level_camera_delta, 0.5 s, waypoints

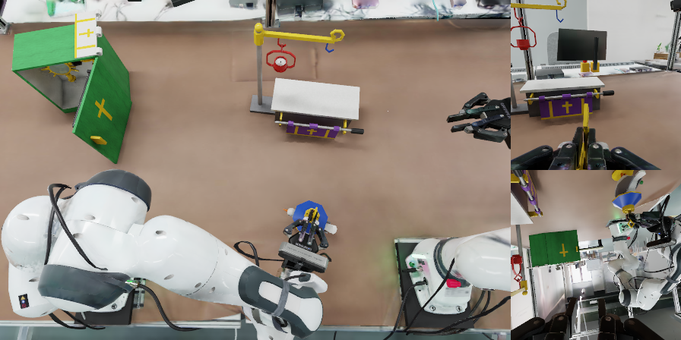R 471 680 345, -97 21 -10, 7 -14 -99, 24. L 146 885 157, 36 20 91, 93 0 -37, 6. Camera 1051, -2 95 32, 100 2 0

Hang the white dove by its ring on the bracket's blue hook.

R500500500500500501499 L499462500498500500494
